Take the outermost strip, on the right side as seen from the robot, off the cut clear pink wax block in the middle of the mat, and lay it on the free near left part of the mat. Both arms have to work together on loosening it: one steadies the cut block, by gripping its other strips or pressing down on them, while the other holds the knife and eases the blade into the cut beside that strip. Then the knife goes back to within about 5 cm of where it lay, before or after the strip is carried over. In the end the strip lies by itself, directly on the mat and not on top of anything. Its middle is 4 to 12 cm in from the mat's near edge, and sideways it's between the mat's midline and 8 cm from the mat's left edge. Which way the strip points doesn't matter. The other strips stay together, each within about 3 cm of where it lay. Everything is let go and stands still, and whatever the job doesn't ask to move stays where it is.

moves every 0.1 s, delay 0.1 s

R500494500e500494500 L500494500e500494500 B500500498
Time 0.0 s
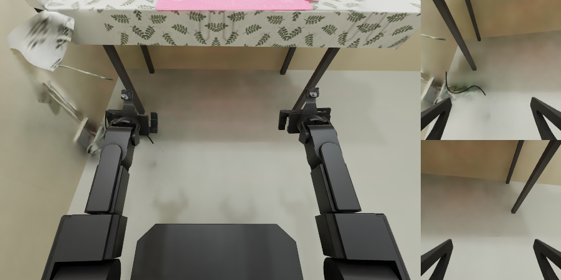C560 R575629354509550586599488497099e581608236 L439630353491551585599513503099e435609234

R498487500e500486500 L500487500e500486500
R498480500e500480500 L500480500e500480500
R498474500e500474500 L500474500e500474500
R498469500e500469500 L500469500e500469500
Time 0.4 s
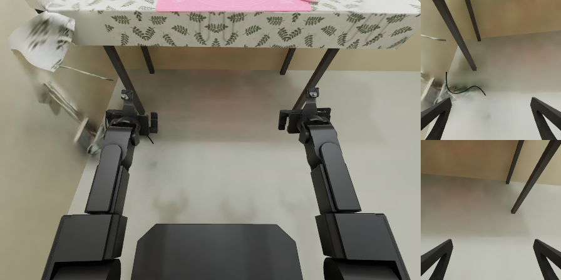C560 R575629354509550586599488497099e581608236 L440630353491551585599513503099e435609234

R498465500e500465500 L501465500e500465500
R498461501e499461500 L500462500e500461500
R498458501e499458500 L501457501e501458500
R498458501e499454499 L502451502e501454499
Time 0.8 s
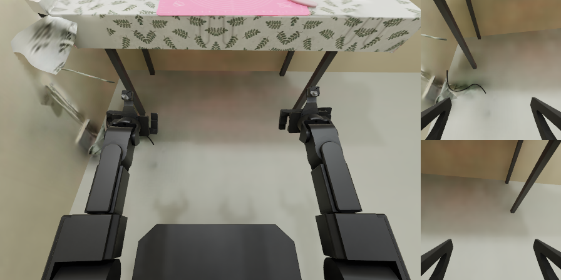C560 R575627354509552585599488497099e581608236 L439632352491555583599513503099e435609234

R499458501e499450499 L502447503504501500500e501450499
R499458501e499446499 L501446503504501500500e501446499
R500457501e498442498 L499446503504501501500e501442499
R499457502e496438498 L499445504504501501500e503438499
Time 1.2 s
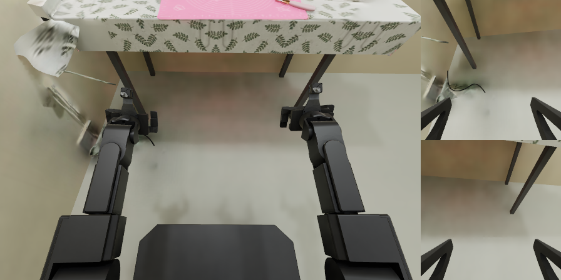C560 R575624353509552585599488496099e581608236 L440629351491555583599512502099e435609234

R499456502e495435498 L500445504504500501500e504434499
R498463503e494438498 L500451504504500501500e505438499
R499468503e494441498 L501457504504501501500e506441498
R499467503e493437498 L500456504504501500500e507437498
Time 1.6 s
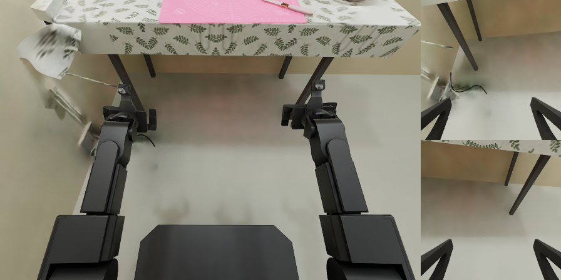C560 R575622353509552585599488497099e582608236 L440626351490554583599513503099e434608235

R499470502e493440498 L500460503503501500500e507440498
R499466503e493436498 L499456503503501500500e507436498
R499469502e493439498 L499459503503500500500e507439498
R499465503e493435498 L499455503504500500500e507435498
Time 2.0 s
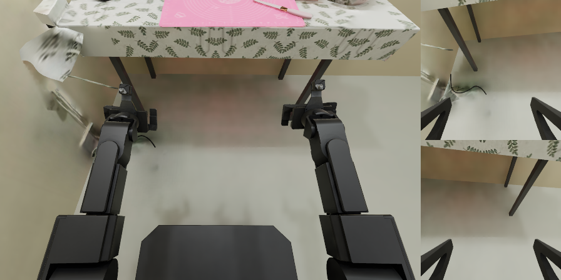C560 R575622353509552585599488496099e582608236 L440626351492555583599512502099e434608235

R499468503e493438498 L499458503504500501500e507438498
R499471503e493441498 L499461503503500501500e507441498
R499467503e493437498 L498458503e507437498
R499470502e493440498 L499461503e507440498
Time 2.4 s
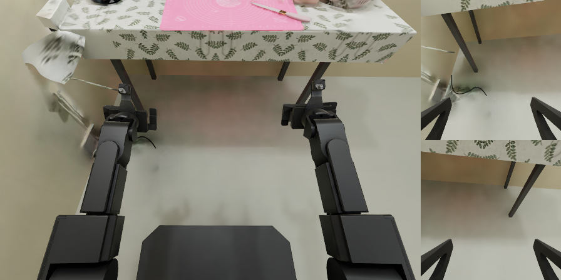C560 R574621353509552585599488496099e582608236 L440626351491554583599512502099e434608235

R499466503e493436498 L499456503504501501500e507436498
R499470502e493439498 L499459503504501501500e507439498
R499465503e493435498 L498455503503500500500e507435498
R499469503e493438498 L498459502e507438498
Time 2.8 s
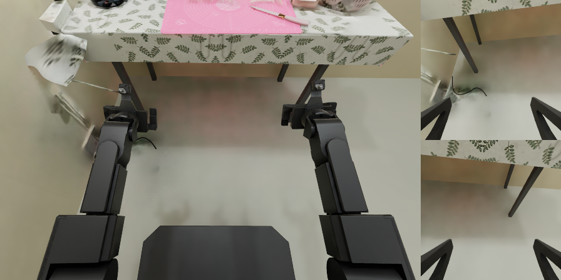C560 R574622353509552585599488496099e582608236 L440626352492554584599512502099e434608235

R499471503e493441498 L499460504504500501500e507441498
R499467503e493437498 L499456504504500501500e507437498
R499470502e493440498 L499461503e507440498
R499466503e493436498 L499457503503501501500e507436498
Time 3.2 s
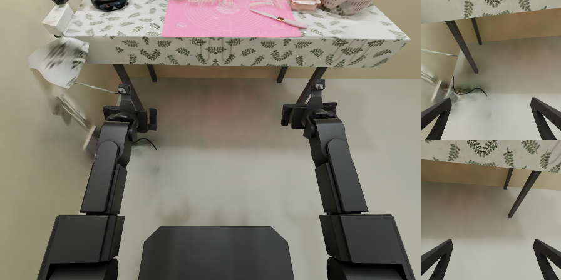C560 R574621353509552585599488497099e582608236 L440625352491554584599512503099e434608235

R500470502e493439498 L499460503503501500500e507439498
R499466503e493436498 L498455503503500501500e507435498
R500469503e493439498 L498459503503500501500e507438498
R500471503e493442498 L499461504504500501500e507441498
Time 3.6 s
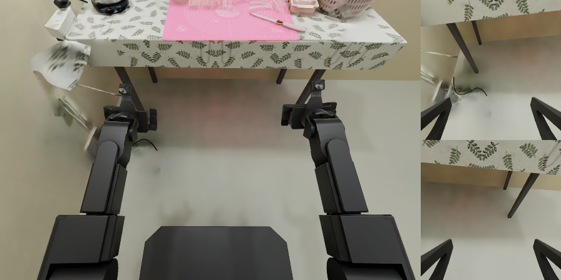C560 R574622353509552585599488496099e582608236 L440626351491555583599512502099e434608235

R500467503e493438498 L498457503504500501500e507437498
R500470502e493441498 L499462502e507440498
R500466503e493437498 L498458502e507436498
R500470502e493440498 L498461502e507439498
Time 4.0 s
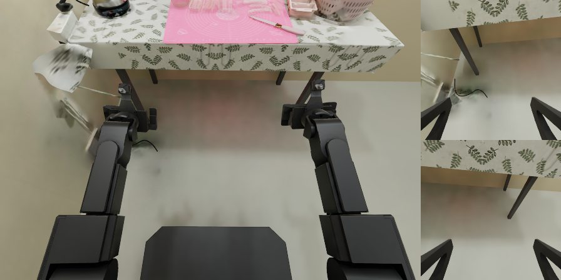C560 R574622353509552585599488497099e582608236 L440625352492554584599512502099e434608235

R500465503e493436498 L498457502e507435498
R500469503e493439498 L498460502e507438498
R500471503e493441498 L498462503e507441498
R500468503e493438498 L498458503e507437498
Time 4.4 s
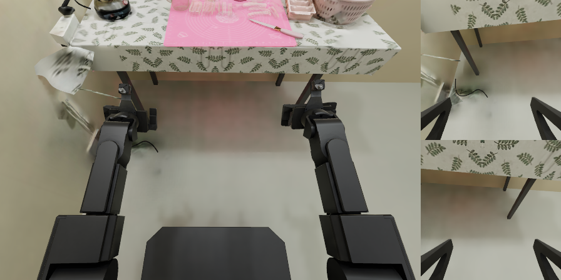C560 R574621353509552585599488497099e582608236 L440625352491554584599512502099e434608235

R500471502e493440498 L498462502e507440498
R500466502e493436498 L498458502e507436498
R500469502e493440498 L498461502e507439498
R500466503e493436498 L499457502e507435498
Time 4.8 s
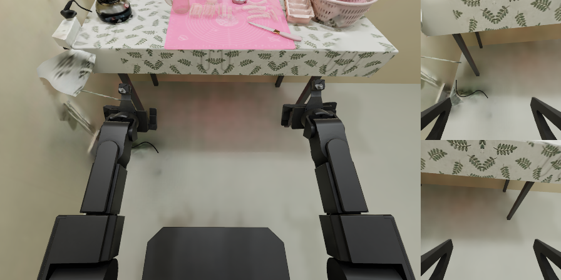C560 R574622353509552585599488497099e582608236 L440625352491554584599512502099e434608235

R500469503e493439498 L498460502e507438498
R500471503e493442498 L498462503e507441497
R500467503e493438498 L498458503e507437498
R500470502e493440498 L499462502e507440498
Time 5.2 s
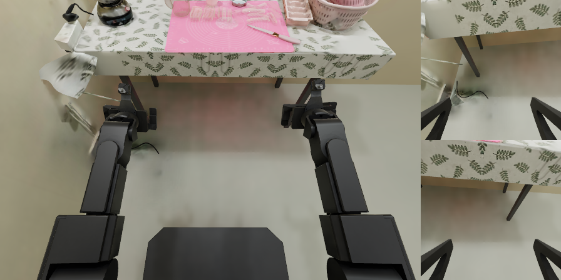C560 R574621353509551585599488497099e582608236 L440625352491553584599512502099e434608235

R500466503e493437498 L499458502e507436498
R500470502e493440498 L498461502e507439498
R500466503e493436498 L499456503e507435498
R500469503e493439498 L498460502e507438498
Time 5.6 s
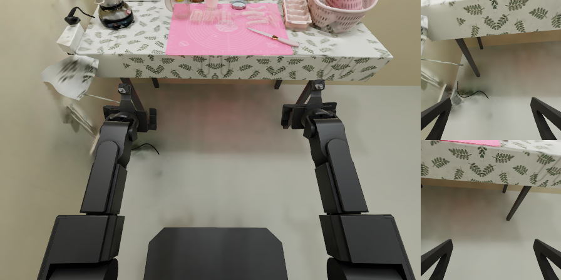C560 R574622353509552585599488497099e582608236 L440625352491554584599512502099e434608235

R500472503e493442498 L498462503e507441498
R500468503e493438498 L499458503e507437498
R500471502e493441498 L498463502e507440498
R500466502e493437498 L498458502e507436498
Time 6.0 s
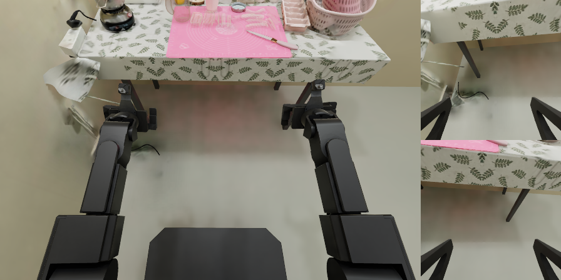C560 R574621353509551585599488497099e582608236 L440625352491554584599512502099e434608235

R500469502e493440498 L498461502e507439498
R500466503e493436498 L499457502e507435498
R500469503e493439498 L498460502e507438498
R500471503e493442498 L499462503e507441498
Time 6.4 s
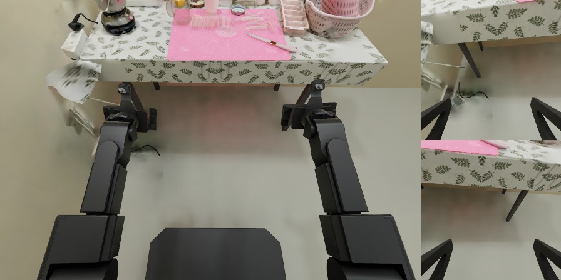C560 R574622353509552585599488497099e582608236 L440625352491554584599512502099e434608235

R500468503e493438498 L498458503e507437498
R500470502e493440498 L498463502e507440498
R500466502e493437498 L498458502e507436498
R500470502e493440498 L498461502e507439498
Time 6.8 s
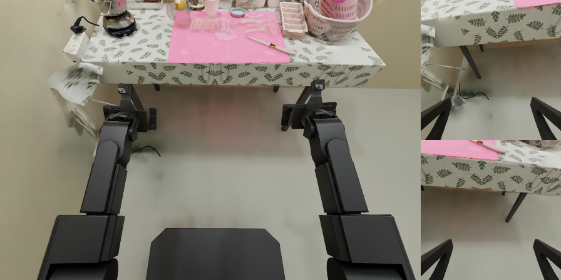C560 R574621353509552585599488497099e582608236 L440625352491554584599512502099e434608235

R500466503e493436498 L498457502e507435498
R500469502e493439498 L498460502e507438498
R500472503e493442498 L498462503e507441498
R500468503e493438498 L498459502e507437498
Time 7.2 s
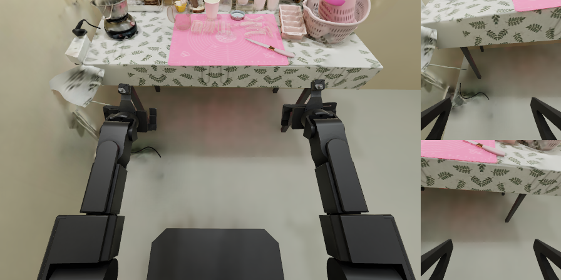C560 R574621353509552585599488497099e582608236 L440625352491554584599512502099e434608235

R500471502e493441498 L498462502e507440498
R500466502e493437498 L499458502e507436498
R500469502e493440498 L499461502e507439498
R500466503e493436498 L498457502e507435498
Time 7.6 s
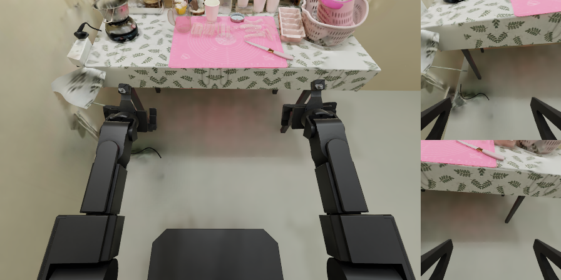C560 R574622353509552585599488497099e582608236 L440625352491554584599512502099e434608235

R500469503e493439498 L499460502e507438498
R500472503e493442498 L498462503e507441498
R500472503e493442498 L499463503e507441498
R500475502e493445498 L498467502e507444498
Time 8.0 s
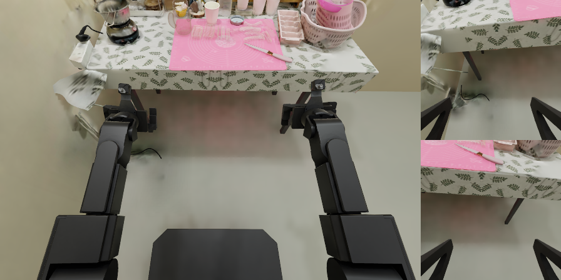C560 R574621353509551586599488497099e582608236 L440625352491553584599512502099e434608235

R500478502e493448498 L498470501e507447498
R500481501e493451498 L498474501e506450498
R499482501e493454498 L499478500e507453498
R499483500e493456498 L499481500e506456498
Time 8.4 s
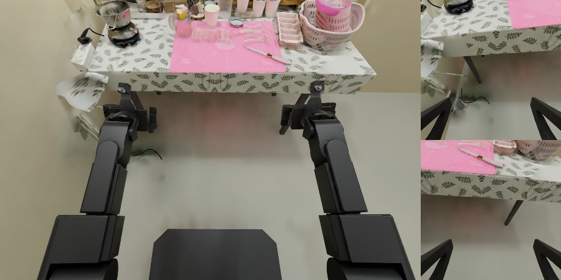C560 R574622354509550586599488497099e582608236 L441624353492551586599512502099e434608235

R499483500e494459498 L498485499e506459498
R499484500e494462498 L498489499e506462499
R499484500e494465499 L497493498496499500500e505465499
R499485499e494468498 L498495497496499499500e505468499
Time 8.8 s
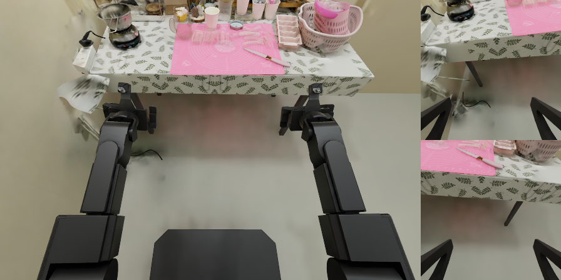C560 R575625354509550586599488497099e582608236 L440623353492548587599513502099e434608235

R498484499e494471499 L499494498496499499500e505471499
R497484499e494474499 L500495497496499499500e505474499
R496484500e495477500 L500495497496499500500e504476499
R497485499e496479500 L499496497496499500500e504479499
